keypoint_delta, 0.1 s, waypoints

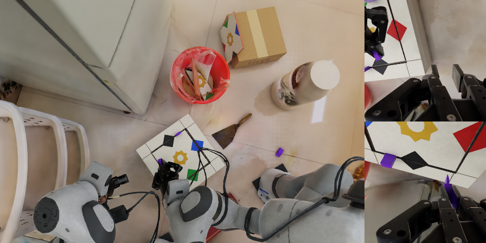R -29 916 -48, -27 74 61, -73 25 -63, 10. L -171 843 -100, 23 97 9, -90 25 -35, 24. Camera 1100, 5 99 12, 100 -5 0

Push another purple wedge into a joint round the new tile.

R498506501469495491482483505 L501499500503500503495502499
